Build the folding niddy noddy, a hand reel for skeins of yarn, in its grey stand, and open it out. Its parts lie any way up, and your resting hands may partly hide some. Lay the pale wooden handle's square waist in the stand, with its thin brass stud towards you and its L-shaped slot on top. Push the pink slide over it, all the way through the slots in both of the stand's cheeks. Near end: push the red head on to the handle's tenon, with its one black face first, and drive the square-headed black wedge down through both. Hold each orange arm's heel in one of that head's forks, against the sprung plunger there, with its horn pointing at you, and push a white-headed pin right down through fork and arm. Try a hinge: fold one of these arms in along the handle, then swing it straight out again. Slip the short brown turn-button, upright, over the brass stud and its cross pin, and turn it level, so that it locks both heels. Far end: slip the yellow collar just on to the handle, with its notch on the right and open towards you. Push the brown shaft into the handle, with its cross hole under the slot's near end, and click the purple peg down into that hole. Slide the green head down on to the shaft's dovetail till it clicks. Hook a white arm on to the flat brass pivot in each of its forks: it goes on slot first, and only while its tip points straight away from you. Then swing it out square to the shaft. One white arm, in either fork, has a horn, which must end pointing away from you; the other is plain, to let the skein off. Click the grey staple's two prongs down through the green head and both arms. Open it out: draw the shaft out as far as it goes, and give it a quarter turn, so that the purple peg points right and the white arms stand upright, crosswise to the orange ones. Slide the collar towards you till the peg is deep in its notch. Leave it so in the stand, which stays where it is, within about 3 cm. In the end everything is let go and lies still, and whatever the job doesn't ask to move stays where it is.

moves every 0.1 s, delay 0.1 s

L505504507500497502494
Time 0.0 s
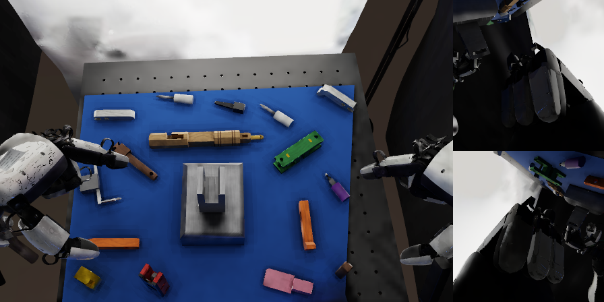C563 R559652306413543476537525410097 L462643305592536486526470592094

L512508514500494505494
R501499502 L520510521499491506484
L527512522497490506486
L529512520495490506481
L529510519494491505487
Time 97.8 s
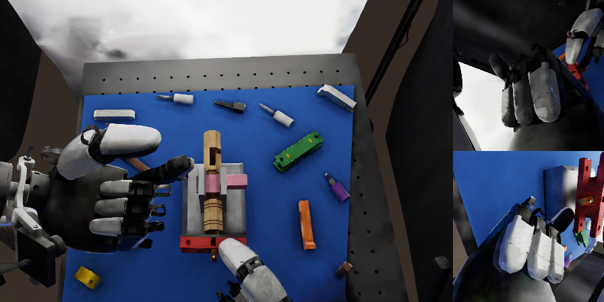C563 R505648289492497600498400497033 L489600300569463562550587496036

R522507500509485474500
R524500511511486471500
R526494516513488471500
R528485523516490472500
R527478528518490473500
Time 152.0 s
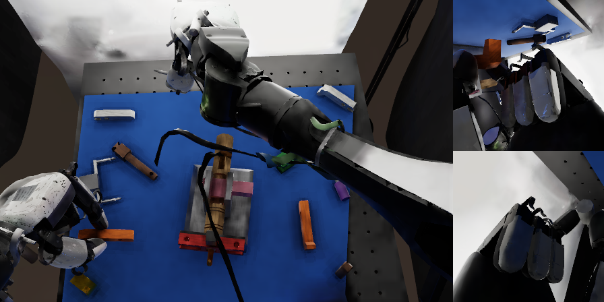C563 R484647359424564507490499401012 L459657298587548506494500600011

hold
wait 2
R499488499 L503501500498497501493
R499476498502498499500 L505502500495495502493
R500476492511490496500 L511500498491493500493
R501484485519482492500 L515498497488492500493
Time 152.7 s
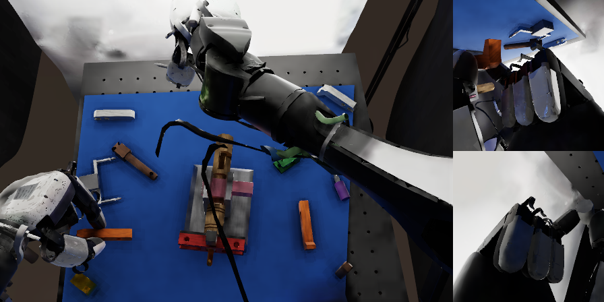C563 R484641360425565508492503400012 L459658298585552508488504599011

R505491476523477489500 L517496497485492498493
R510497471524476488500 L520493497485493495493
R514496468525477488500 L518492499485495494493
R516494467525478488500 L516493500484496495493
R518491466525479489500 L512493503483496494493
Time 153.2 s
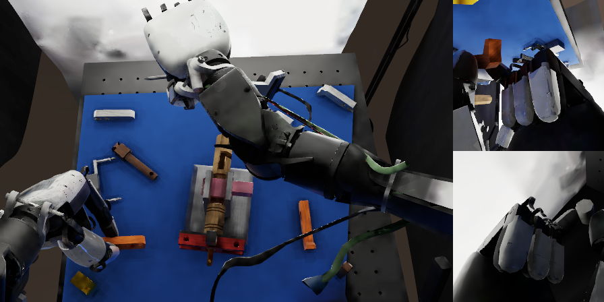C563 R484634348431572510531542415012 L464658295585553502478531593011

R519489467525480490500 L511493505482495494493
R521489470525482491500 L507494507479496494493
R521488472525483491500 L505495508476497494493
R521487476526483491500 L505493510472498493493
R519486478526482491500 L504492509468500493493
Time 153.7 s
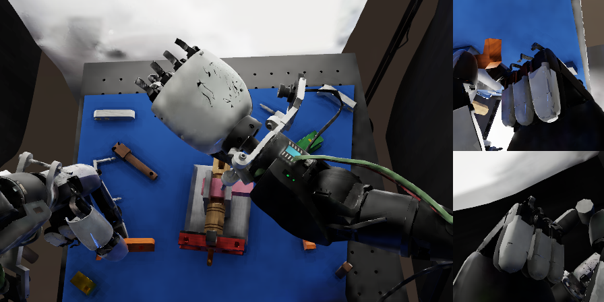C563 R489628332436574519562565456012 L467655294589543486481565573011

R519487481527481490500 L506490509466501491493
R519487483527480490500 L508489509465503491493
R516489483527479490500 L508489507466503492493
R513491483527478490500 L510491504467502494493
R510494481525477490500 L510495501472501496493
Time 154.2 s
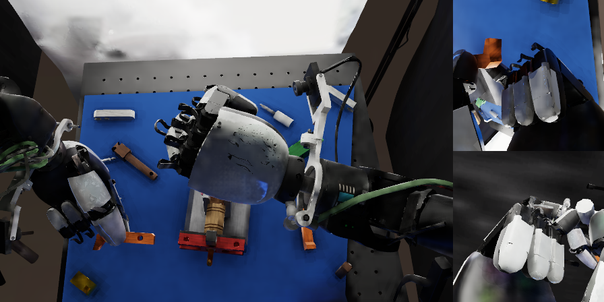C563 R494621321437572529577562514012 L469649296592513464497596527011

R507494479524476490500 L509499498477501499493
R504496476523475490500 L515500498487500500493
R501497474522473490500 L520501499495500500493
R502499473522473489500 L514500499
R503500473522473489500 L507500498
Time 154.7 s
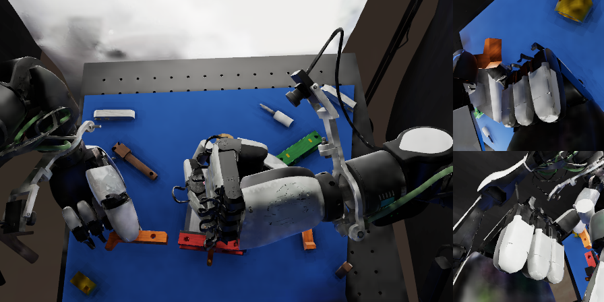C563 R497620308437571530567532567012 L473648295592501462500600502011

R503500473520473489500 L502500499
R504500474520473489500
R505499480518476490500
R505499485516479491500
R504498491512484493500
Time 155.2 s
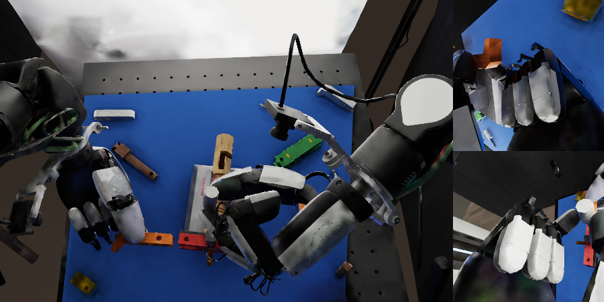C563 R500622297438574528534493594012 L475648295592500461501600502011

R502497493509488495500
R500498496505494498500
R498498498
R498500499
R498500499
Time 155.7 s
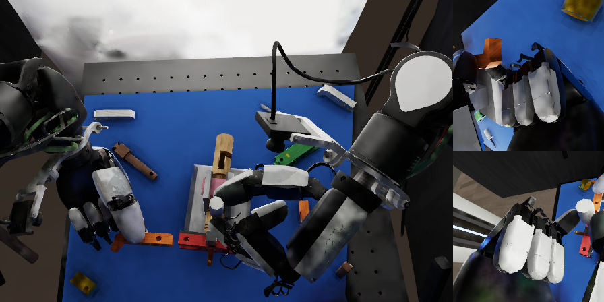C563 R502621295439574528521481596012 L475648295592500461501600502011

R498500498
R499500498
hold
L501500500500502501493
L502500499500504502493
L506499499500503501493
L508499499
L507499499
L507500499
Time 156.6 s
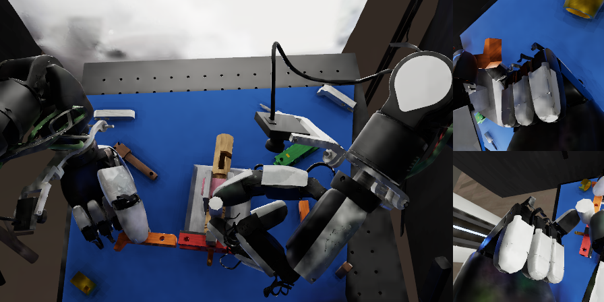C563 R502621295439574528521481596011 L476648295591502459499600502011

L509500499
L510500499
L507499499
L504500499
hold
